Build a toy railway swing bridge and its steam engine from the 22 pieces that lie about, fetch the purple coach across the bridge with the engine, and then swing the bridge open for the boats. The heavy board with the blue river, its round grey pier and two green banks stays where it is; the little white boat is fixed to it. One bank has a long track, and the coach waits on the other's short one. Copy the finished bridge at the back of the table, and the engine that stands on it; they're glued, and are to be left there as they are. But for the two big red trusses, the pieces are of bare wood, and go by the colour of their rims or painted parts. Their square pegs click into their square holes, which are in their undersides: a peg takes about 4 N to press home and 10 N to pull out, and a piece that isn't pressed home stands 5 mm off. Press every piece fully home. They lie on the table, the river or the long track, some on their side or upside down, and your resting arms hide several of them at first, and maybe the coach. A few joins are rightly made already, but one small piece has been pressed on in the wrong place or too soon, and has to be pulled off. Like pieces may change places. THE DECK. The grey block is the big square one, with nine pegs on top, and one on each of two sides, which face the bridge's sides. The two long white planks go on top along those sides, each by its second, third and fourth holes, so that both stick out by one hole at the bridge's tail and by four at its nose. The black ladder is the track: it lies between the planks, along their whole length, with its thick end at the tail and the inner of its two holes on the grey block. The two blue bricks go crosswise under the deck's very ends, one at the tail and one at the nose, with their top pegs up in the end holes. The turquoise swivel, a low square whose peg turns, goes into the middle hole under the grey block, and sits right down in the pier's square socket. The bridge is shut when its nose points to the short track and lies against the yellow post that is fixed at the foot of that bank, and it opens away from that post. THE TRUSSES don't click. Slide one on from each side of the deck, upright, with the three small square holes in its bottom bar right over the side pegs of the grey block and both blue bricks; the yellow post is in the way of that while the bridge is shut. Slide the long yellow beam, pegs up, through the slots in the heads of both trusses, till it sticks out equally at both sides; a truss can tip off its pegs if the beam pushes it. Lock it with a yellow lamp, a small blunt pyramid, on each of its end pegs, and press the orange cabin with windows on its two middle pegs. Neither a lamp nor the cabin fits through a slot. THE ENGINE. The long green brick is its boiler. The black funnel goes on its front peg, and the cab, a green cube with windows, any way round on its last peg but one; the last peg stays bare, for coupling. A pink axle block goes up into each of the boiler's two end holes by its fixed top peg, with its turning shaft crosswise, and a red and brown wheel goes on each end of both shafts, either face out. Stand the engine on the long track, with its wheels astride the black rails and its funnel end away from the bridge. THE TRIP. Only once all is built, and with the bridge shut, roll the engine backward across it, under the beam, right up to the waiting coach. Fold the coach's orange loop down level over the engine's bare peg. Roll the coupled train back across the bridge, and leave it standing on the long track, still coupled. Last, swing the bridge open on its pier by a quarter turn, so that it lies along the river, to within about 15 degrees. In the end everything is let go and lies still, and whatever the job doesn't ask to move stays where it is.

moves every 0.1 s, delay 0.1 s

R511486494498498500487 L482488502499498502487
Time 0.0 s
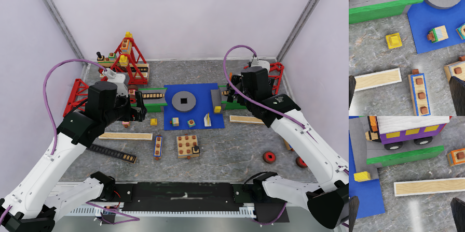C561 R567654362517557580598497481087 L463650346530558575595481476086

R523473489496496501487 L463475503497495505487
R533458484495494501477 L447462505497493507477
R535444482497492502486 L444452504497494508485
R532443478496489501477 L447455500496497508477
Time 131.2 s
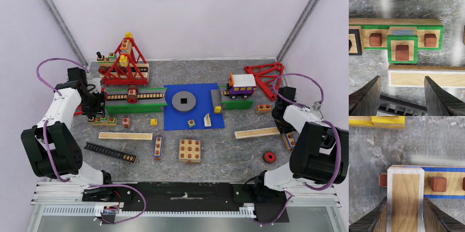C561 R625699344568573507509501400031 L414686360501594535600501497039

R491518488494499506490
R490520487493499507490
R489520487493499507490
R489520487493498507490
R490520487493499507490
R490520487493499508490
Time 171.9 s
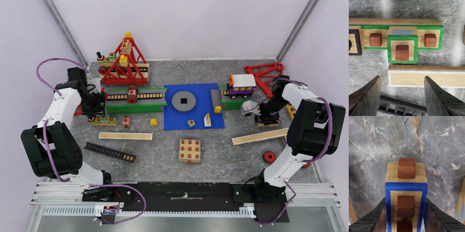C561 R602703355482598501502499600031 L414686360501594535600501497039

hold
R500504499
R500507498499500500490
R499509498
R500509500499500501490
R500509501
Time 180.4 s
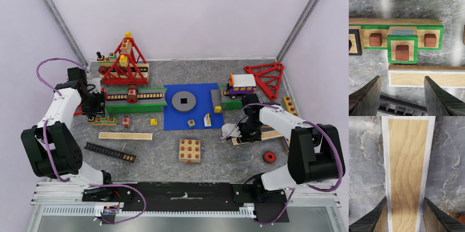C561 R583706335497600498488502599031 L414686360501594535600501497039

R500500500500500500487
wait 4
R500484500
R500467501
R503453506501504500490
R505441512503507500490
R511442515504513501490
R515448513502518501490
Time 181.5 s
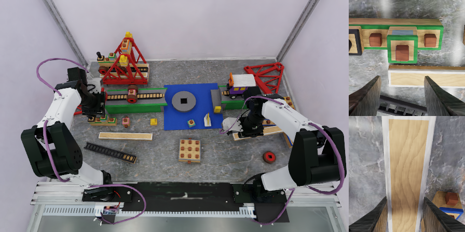C561 R583696338496600499490501599031 L414686360501594535600501497039

R520455511501524501490
R521460511500526501490
R522467511499528501490
R523471511499529501490
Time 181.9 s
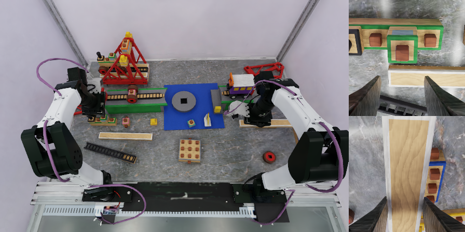C561 R588683344495600504510497599031 L414686360501594535600501497039

R523474509500529501490
R522475508501529502490
R522478506501530502490
R522480506502530502490
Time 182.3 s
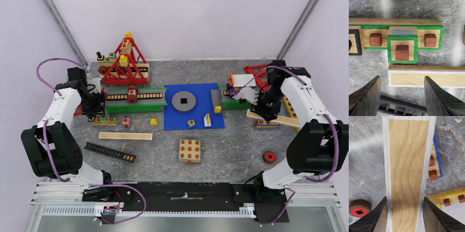C561 R595677348495600505537497593031 L414686360501594535600501497039

R522485504502530502490
R522488503502530502490
R521491501502530502490
R521492501503530502490
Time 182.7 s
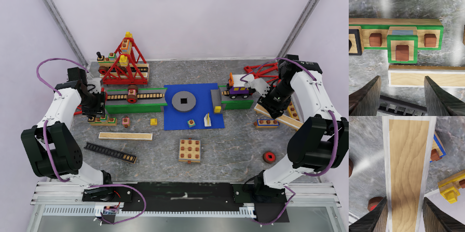C561 R602675349495600507562497579031 L414686360501594535600501497039

R520495500504530502490
R520497500505530502490
R519502499505530502490
R518507499505530501490
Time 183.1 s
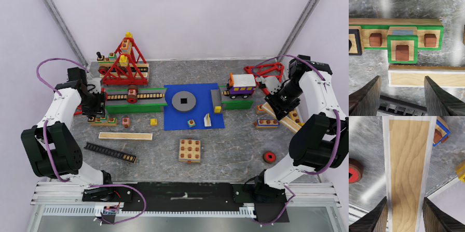C561 R607676348496600508581499558031 L414686360501594535600501497039

R516513495505530502490
R515516493505530502490
R515518492506530501490
R515518492508530500490
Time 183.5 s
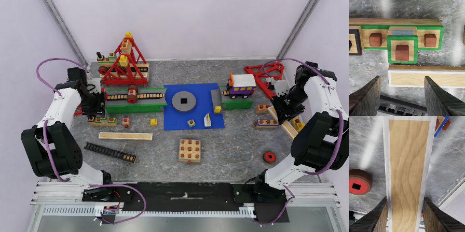C561 R611682344496600509594501534031 L414686360501594535600501497039

R511508498509522499490
R509505500509519498490
R508503503510516498490
R507506500509515498490
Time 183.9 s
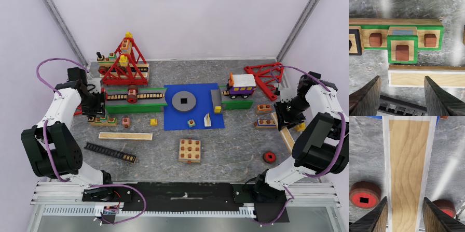C561 R613690341497599510599502513031 L414686360501594535600501497039

R507504499507513499490
R507501503507510498490
R507499506507507498490
R506500506507505498490
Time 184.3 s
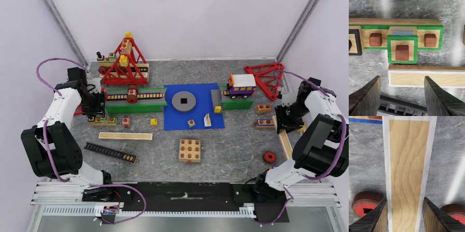C561 R614694339498599512600502502031 L414686360501594535600501497039

R505500505506504498490
R505500504506503498490
R505500505505503498490
R505498505505503498490
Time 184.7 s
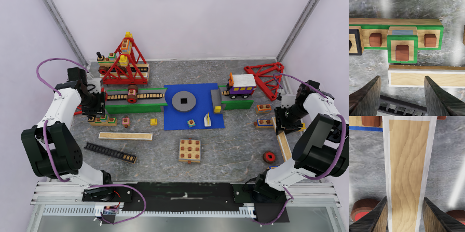C561 R614697339498599513600502500031 L414686360501594535600501497039

R505495505505503498490
R505494504505502498490
R505494504504502499490
R505493503504502499490
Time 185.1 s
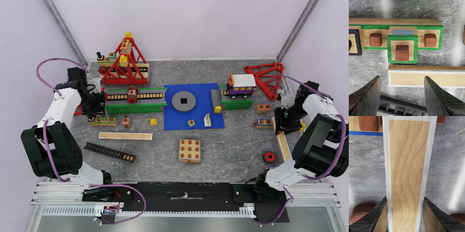C561 R614698339499599514600501499031 L414686360501594535600501497039

R505492503504502499490
R504493504504502499490
R502493504503501499490
R501495503
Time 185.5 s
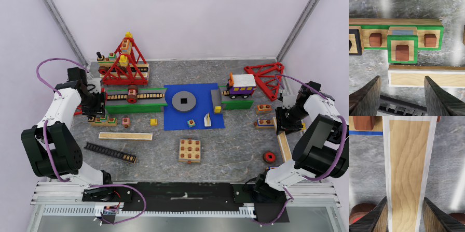C561 R615697339499599516600501498031 L414686360501594535600501497039

R501497502
R501498502
R501498502
R501498502
R501498502
R501498502
R501498502
hold
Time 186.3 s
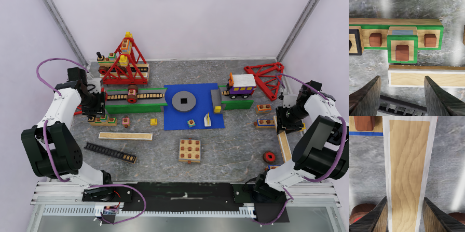C561 R615696340500599517600501498031 L414686360501594535600501497039

hold
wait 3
R499500498498499501490
R498500496497499502490
R498502496497499502490
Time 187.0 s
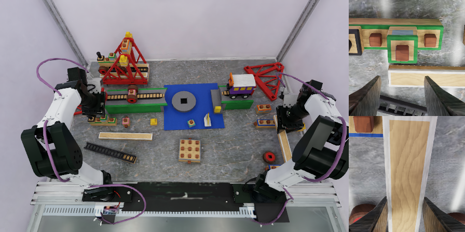C561 R615696340500598518600500498031 L414686360501594535600501497039

R498505496497499502490
R499506496497499501490
R499506497
R499506497
R499506497
R499506497
R499506497
R499506497
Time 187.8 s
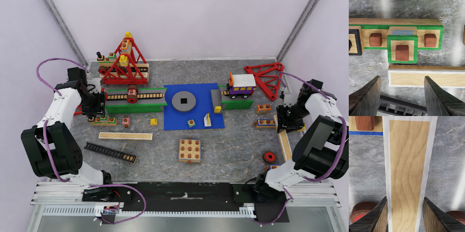C561 R615695340499599517600501498031 L414686360501594535600501497039

R499504497
R499502498
R500501498
R500501498
R500501498
R500501498
R499501498
R499501498
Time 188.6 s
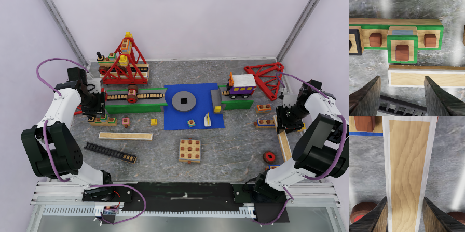C561 R615696340499599516600502498031 L414686360501594535600501497039

R499501498
R499501498
hold
hold
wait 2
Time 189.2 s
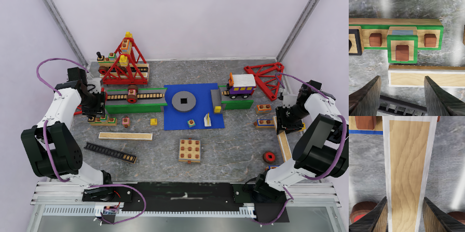C561 R615697339498599515600502498031 L414686360501594535600501497039

hold
R501502500
R502505500
R502506501
R502506502
R503506504
R504506505
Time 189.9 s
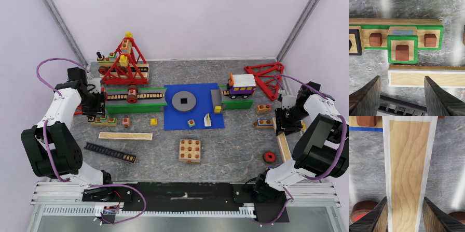C561 R614698338498599514600502498031 L414686360501594535600501497039

R504505505
R504504505
R503504505
R503503504
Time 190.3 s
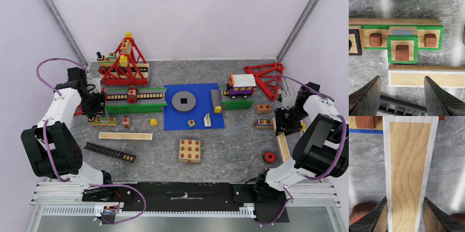C561 R614698338498599514600502499031 L414686360501594535600501497039

R503503504
R503503503
R502502502
hold
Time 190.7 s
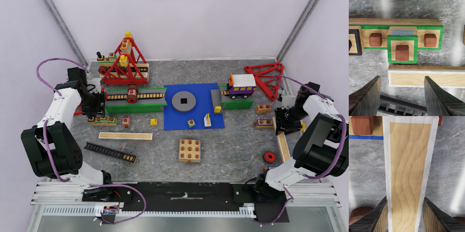C561 R615699339499599515600502498031 L414686360501594535600501497039

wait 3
R500502500
R500504500
R499506499499500500490
R498508497498500501490
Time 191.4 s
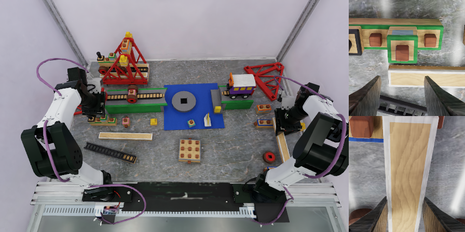C561 R615700339499599515600502498031 L414686360501594535600501497039

R497509496
R496511494497500502490
R496513493496500502490
R496513493496500502490
R496512493496500502490
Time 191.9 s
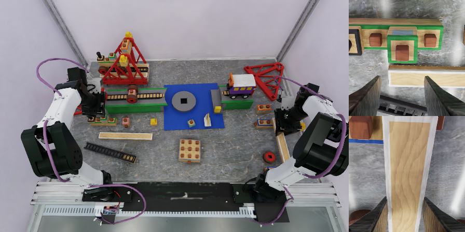C561 R615700339499599515600502498031 L414686360501594535600501497039

R496512493496500502490
R496511493496500502490
R496511493496500502490
R495511493496500502490
R495511493496500502490
R495511493496500502490
R496509494497500502490
R497507496
R498506498499500501490
R500504499
R499506498
R499507497
R498509494497500501490
R497511493496500502490
R495514491495500502490
R494516489494500503490
R493518487494500503490
R493519487493500504490
R493518487493500504490
R493518487493500504490
R493518487493500504490
R493518487493500504490
R493518487493500504490
R493518486493500503490
R493518486493500503490
R493518486493500503490
R492519483492500504490
R491520480490500504490
R490521477489500505490
R489521474488500505490
R489521471486500505490
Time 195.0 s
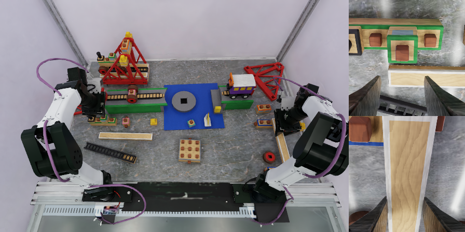C561 R615701339499599515600502498031 L414686360501594535600501497039

R488522468485501506490
R487522466484501506490
R487523463483501506490
R487523464483501506490
R487524461482501506490
R486524459481501506490
R486524458481501507490
R487523459481501506490
R486523459481501506490
R486524459481501506490
R486524459481501506490
R487524459481501506490
R487523459481501506490
R486523459481501506490
R486524459481501506490
R489516468485501505490
R492507477489500504490
R495500485493500503490
R497494493497500501490
R498480498499500501490
R499466503501499500490
R493459509503492499490
R488456517507485498490
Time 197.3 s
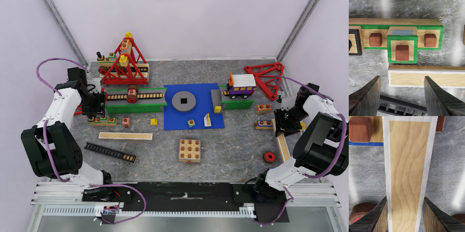C561 R615698338497599512600503498031 L414686360501594535600501497039

R479457517508480497490
R471458517507476498490
R468458516508475498490
R468458515509476499490
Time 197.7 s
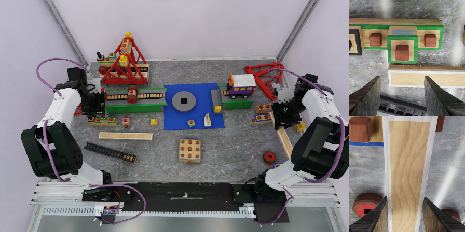C561 R610690343498599516599500516031 L414686360501594535600501497039

R467460513509476499490
R465460512509476500490
R463462512510476500490
R462463510510476500490
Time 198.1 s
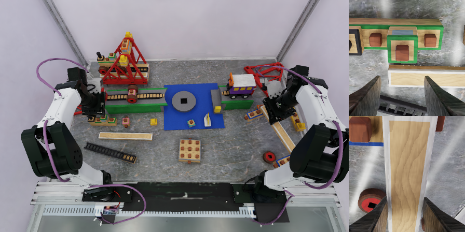C561 R601682346495598521592497538031 L414686360501594535600501497039

R460464508510477501490
R459465507510477501490
R458467507510478501490
R458469505510478502490
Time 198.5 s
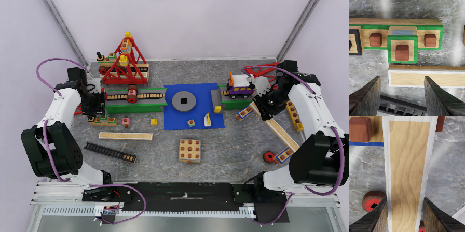C561 R591676348490597524581494558031 L414686360501594535600501497039

R457470504510479502490
R457471503510479503490
R455473502510480503490
R455474501509480503490
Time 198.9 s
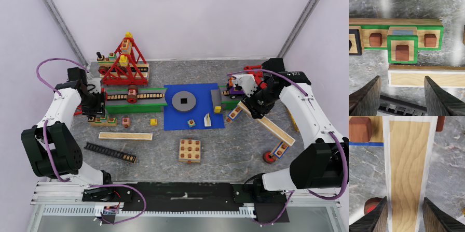C561 R579672349484595526567491573031 L414686360501594535600501497039

R454477499508482504490
R454478499508483504490
R454480498507484504490
R454482498507484505490
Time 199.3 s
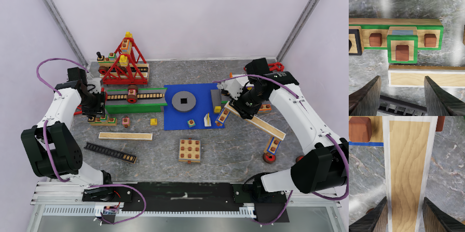C561 R566670348479595524552490585031 L414686360501594535600501497039

R454484498506486505490
R455487498505487505490
R454490498504488504490
R453493499503489504490
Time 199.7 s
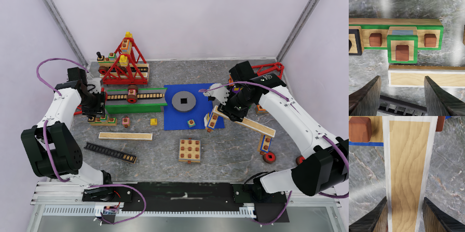C561 R555670344475595521538490592031 L414686360501594535600501497039

R453498499502490503490
R454500499501492503490
R455502498501493503490
R456502498501494502490
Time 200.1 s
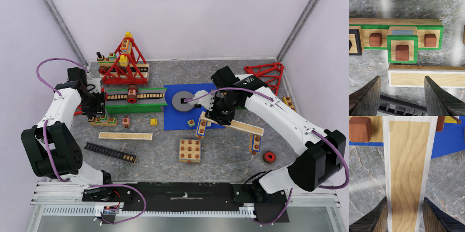C561 R543673341473595514525493597031 L414686360501594535600501497039

R457504497500495501490
R458505496500496500490
R460507495500497499490
R461508493499497499490
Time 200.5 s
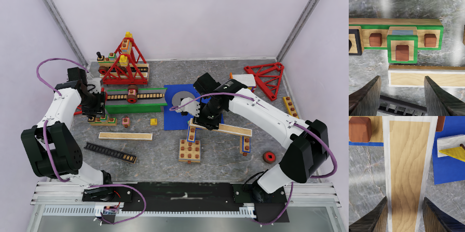C561 R532678338475597507516496599031 L414686360501594535600501497039

R462509492499497498490
R463510492499498498490
R472505495
R476504495501500499490
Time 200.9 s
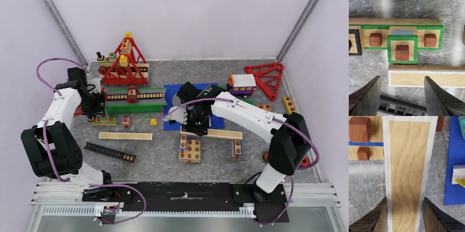C561 R523684334480598501509501600031 L414686360501594535600501497039

R478502497501501499490
R478503496501500499490
R479502496
R484502497501501500490
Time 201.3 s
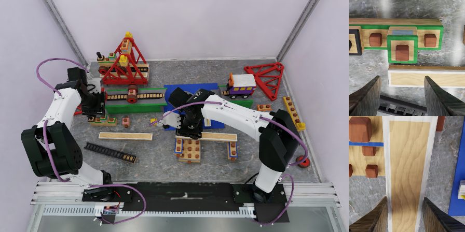C561 R518688332484599499507502600031 L414686360501594535600501497039

R487500499
R487501500
R488501500
R488503499502501501490
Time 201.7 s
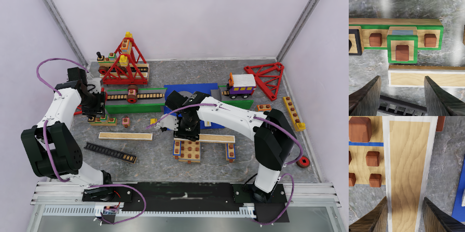C561 R517690331485599499507503600031 L414686360501594535600501497039

R490505498
R492505497
R493503497
R495500497
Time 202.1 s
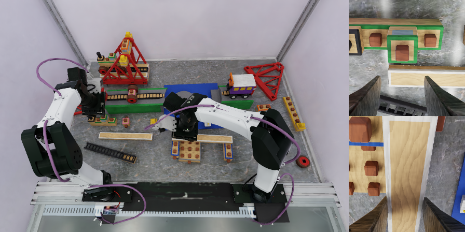C561 R515692331484599499507502600031 L414686360501594535600501497039

R496500496
R497500496
R497500496
R497500496
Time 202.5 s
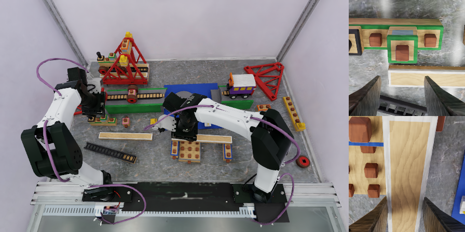C561 R514692331484599500507501600031 L414686360501594535600501497039

R498500498
hold
hold
hold
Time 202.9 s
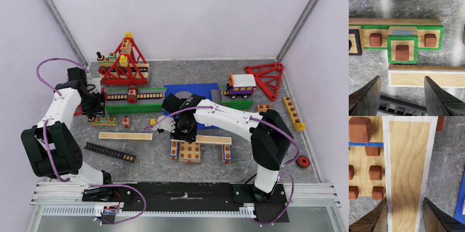C561 R514692330484599500508501600031 L414686360501594535600501497039

hold
R500506501499499499490
R500511500
R500511500
R501511500
R500509501
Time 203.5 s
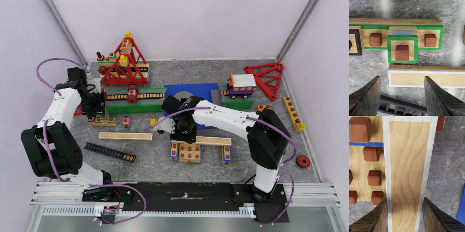C561 R514695330486599499508502600031 L414686360501594535600501497039

R500509501
R501507502
R503504503
R503503503
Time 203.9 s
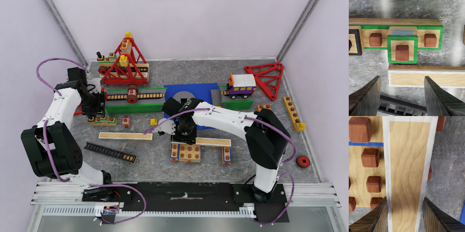C561 R514697330486599499508502600031 L414686360501594535600501497039

R503503503
R502503502
R502503502
R501503502
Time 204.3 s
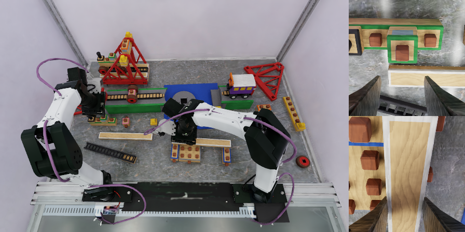C561 R514698330486599499508502600031 L414686360501594535600501497039

R501505502
R501505503
R501505503
R501505502
R501505502
R501505503
R501505502
R501505502
R501505503
R500499502
R499494501
R500490502
R500485503
R501486504
R501487504
R501490504
R501492505
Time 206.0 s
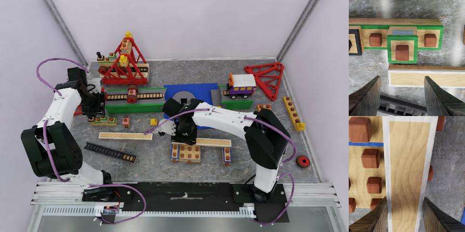C561 R515698330486599499508502600031 L414686360501594535600501497039

R501492504
R500492504
R500492504
R500492504
R500492504
R500492504
R500492504
R500493503
R500495501
R500497500
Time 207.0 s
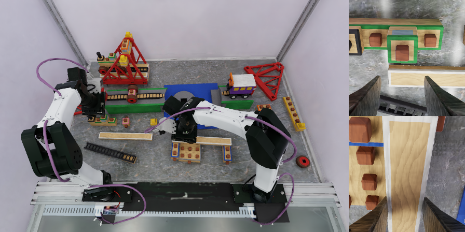C561 R515697331486599499507502600031 L414686360501594535600501497039

R500498499
R500498499
R500498499
R500498499
R500498499
R500498500
R500498500
R499498500
R499498500
R499498500
R500498500
R499498500
R499498500
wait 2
